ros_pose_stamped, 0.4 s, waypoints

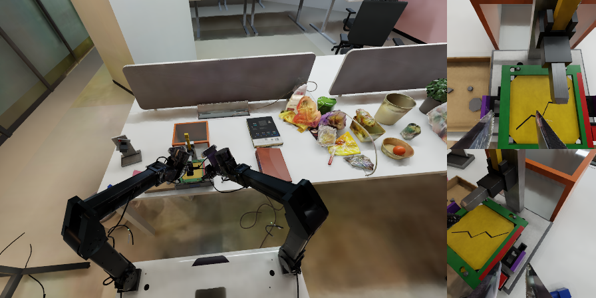R 396 -27 136, 62 47 -62, 58 -82 -4, 23. L 399 105 133, 64 1 -77, 2 -100 0, 45. Camera -89 -68 831, 64 -3 -77, -9 -100 -3
right_pose: {position: {x: 0.3959, y: -0.0269, z: 0.1364}, orientation: {x: -0.861, y: -0.265, z: -0.408, w: 0.149}}
right_gripper: {position: 0.0232}
left_pose: {position: {x: 0.3994, y: 0.1049, z: 0.1328}, orientation: {x: -0.940, y: -0.008, z: -0.340, w: 0.003}}
left_gripper: {position: 0.0447}

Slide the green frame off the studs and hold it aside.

right_pose: {position: {x: 0.4037, y: -0.0289, z: 0.1346}, orientation: {x: -0.794, y: -0.402, z: -0.399, w: 0.220}}
right_gripper: {position: 0.0244}
left_pose: {position: {x: 0.3994, y: 0.1069, z: 0.1328}, orientation: {x: -0.940, y: -0.012, z: -0.340, w: 0.003}}
left_gripper: {position: 0.0461}
